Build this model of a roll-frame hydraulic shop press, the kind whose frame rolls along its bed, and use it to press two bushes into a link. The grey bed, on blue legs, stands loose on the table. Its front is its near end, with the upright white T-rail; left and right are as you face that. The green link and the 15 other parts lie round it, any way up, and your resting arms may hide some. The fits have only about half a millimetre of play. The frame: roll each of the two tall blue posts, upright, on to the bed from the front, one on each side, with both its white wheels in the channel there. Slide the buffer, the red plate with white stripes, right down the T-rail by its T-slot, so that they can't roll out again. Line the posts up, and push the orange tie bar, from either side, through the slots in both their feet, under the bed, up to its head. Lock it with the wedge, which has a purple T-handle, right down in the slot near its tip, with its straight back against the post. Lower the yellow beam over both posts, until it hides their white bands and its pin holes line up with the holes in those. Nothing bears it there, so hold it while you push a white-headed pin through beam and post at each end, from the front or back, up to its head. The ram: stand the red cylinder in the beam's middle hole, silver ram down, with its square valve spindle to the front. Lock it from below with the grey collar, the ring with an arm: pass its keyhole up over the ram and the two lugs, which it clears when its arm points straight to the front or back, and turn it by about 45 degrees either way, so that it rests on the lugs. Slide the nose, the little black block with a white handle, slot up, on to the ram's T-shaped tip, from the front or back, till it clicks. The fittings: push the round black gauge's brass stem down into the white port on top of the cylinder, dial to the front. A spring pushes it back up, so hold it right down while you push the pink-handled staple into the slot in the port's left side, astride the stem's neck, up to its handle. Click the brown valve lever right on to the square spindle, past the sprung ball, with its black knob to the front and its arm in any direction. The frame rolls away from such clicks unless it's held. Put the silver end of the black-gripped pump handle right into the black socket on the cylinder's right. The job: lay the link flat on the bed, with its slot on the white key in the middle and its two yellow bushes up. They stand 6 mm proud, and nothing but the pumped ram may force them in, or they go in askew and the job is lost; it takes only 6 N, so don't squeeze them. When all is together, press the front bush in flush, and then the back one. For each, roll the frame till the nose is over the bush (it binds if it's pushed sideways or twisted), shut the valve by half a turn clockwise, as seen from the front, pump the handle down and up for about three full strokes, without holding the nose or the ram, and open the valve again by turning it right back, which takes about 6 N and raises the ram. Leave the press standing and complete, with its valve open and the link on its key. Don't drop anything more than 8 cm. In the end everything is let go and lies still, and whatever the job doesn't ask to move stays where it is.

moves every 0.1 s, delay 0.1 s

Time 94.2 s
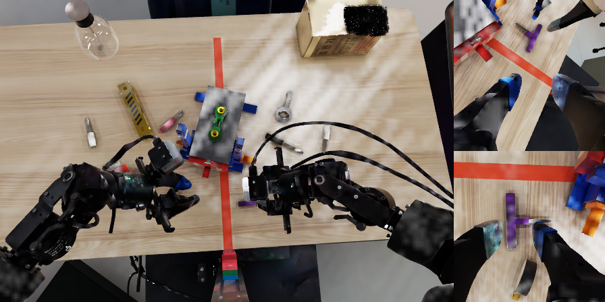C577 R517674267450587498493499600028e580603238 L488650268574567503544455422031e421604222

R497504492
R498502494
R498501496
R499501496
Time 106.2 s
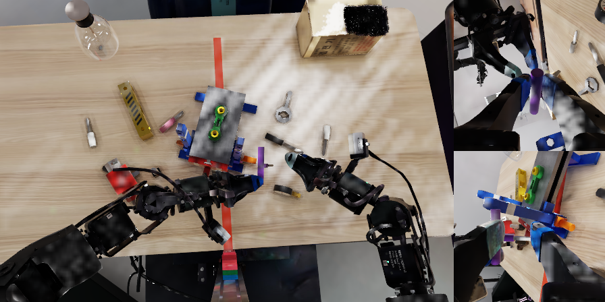C577 R530648285425535557552584517024e570616203 L519647272595524519472593522011e432613231

L473485489499502506490
L469482488500503506490
L465486492501502507490
Re483509500 L462488494501502507490
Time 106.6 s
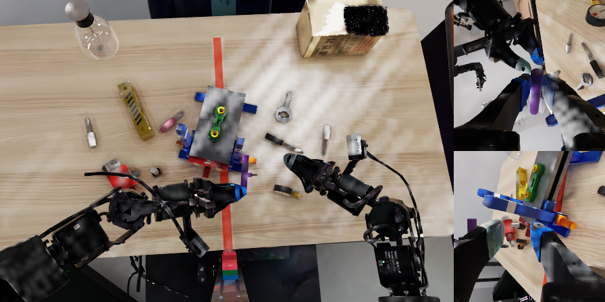C577 R530648285425534557551584517024e566618202 L510642267594531516467592522011e423605227

Re480510500 L460490495501502508490
R500498502 L474493498501501506490
L474498502500501506490
L468500503499503507490
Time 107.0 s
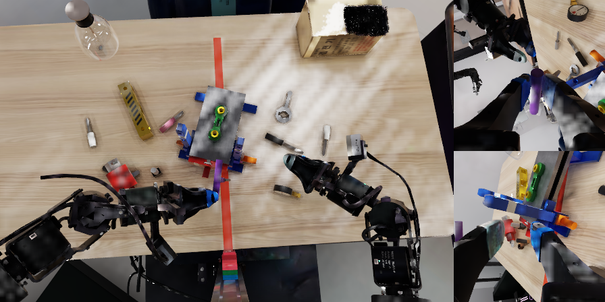C577 R530648285425534557551585517024e563620202 L498639265591539513459589523011e416596223

Re484507502 L459502506500503509490
Re482508502 L472501507501500507490
R500499502 L475506512500500507490
L473512515499502508490
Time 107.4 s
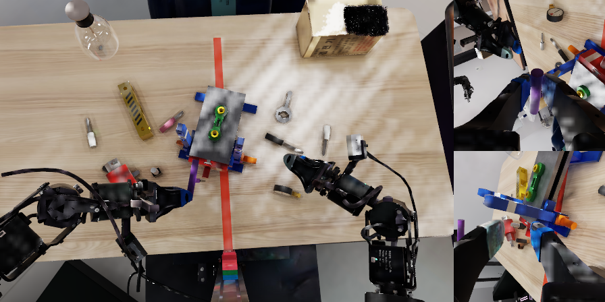C577 R530648285425534557551585517024e559621202 L486640265588547509452585523011e413591222

L468515522500501509490
Re487505502 L481508516500501505490
Re485505502 L487510519500501505490e507512508
L489516524499501506490e511517514
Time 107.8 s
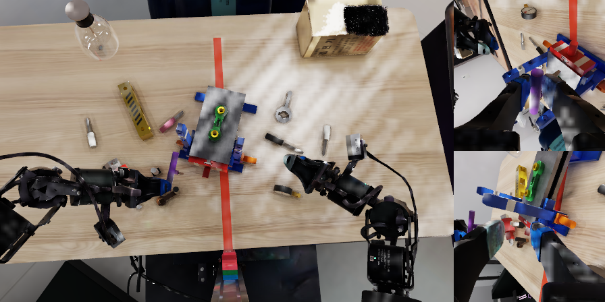C577 R530648285425534557551584517024e558622202 L476645270582556505444580522011e414592224

L490516524499499505490
L496515522498501505490
L499514525498501506490
Re489504502 L504513528498500505490
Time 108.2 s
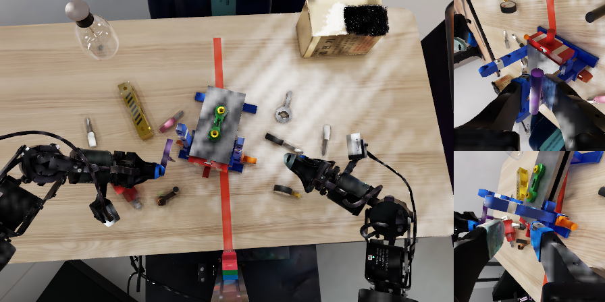C577 R530648285425534557551584517024e556622203 L472651279578563503438575521011e418597230

Re488504502 L508511526499500504490
R500498501 L507506517
L508504513499501502490
L506505512498500503490
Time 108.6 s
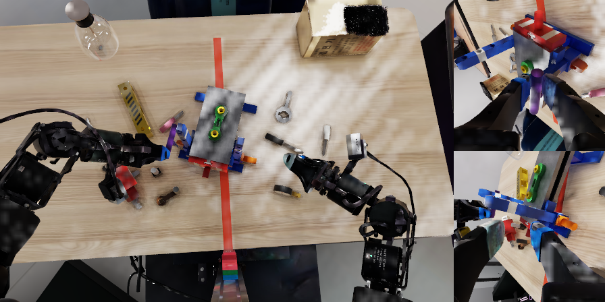C577 R530648285425533557551584517024e553623203 L474655287574567502434573520011e424600238

L508504513
L506502508
L503504505500501501490
L502506503
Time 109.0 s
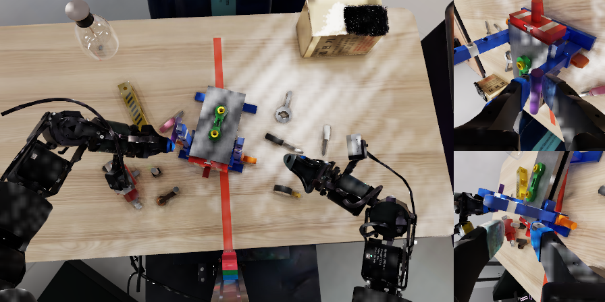C577 R530648285425534557551584517024e553623203 L476657291572569501432571518011e428601242

L503507503
L503504502
L501504501
L501506501
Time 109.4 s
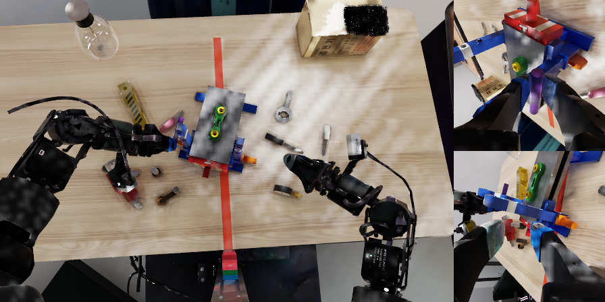C577 R530648285425534557551584517024e553623203 L476659292572569500432571519011e430602243

L500508500
Re495501501 L501505499
Re495501501 L500502499
hold
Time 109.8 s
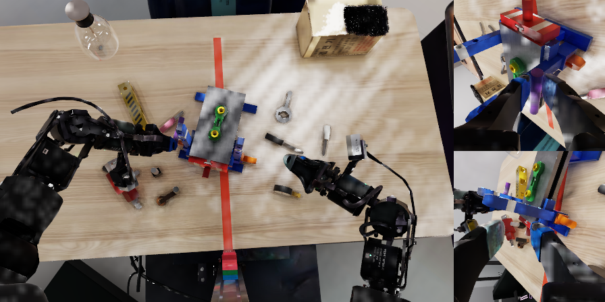C577 R530648285425534557551584517024e552623203 L476660293572569500432571519011e430603244

hold
hold
L499500498499500502490
L498500497500499503490
L499502498
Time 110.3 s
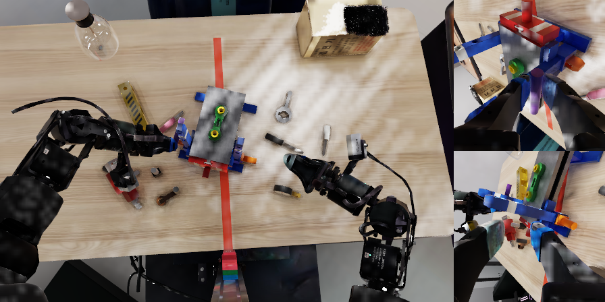C577 R530648285425534557551584517024e552624204 L477660292571570500431570519011e430603244

L497506498
L498507498
L500508499
L502508500
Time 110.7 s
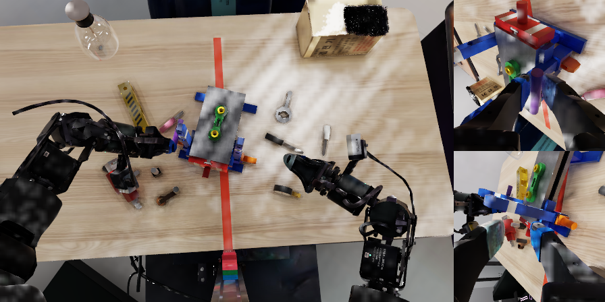C577 R530648285425534557551584517024e552624204 L476662292570571501430569518011e430603243

L502507499
L501506499
L501506499e503499504
L500506499
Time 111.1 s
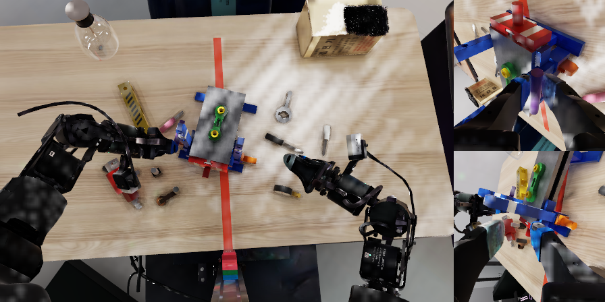C577 R530648285425534557551584517024e552624204 L476665292570571501430569518012e431604244

L500505499
L500506500
L500508499
L500508499
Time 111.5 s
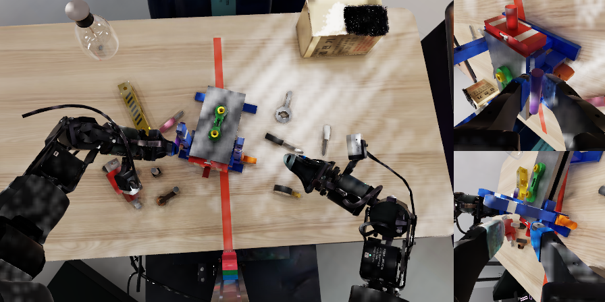C577 R530648285425534557551584517024e552624204 L476667292570571501430569518012e432604245

L500507499
L501507499
L501508499
L501509499
